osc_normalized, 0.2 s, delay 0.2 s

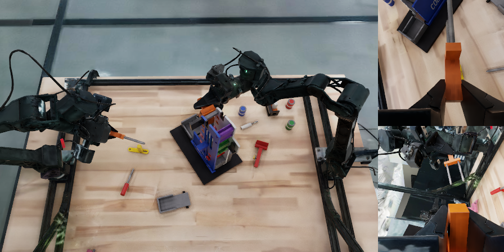R 139 -9 234, -47 88 0, 15 8 -99, 12. L 57 241 221, 14 -57 -81, -87 32 -38, 13. Camera -310 11 1041, 43 1 -90, 0 -100 -1

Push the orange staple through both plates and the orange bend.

[0.006, -0.004, -0.007, -0.014, 0.037, -0.019, 1.00, 0.000, 0.000, 0.000, 0.000, 0.000, 0.000, 1.00]
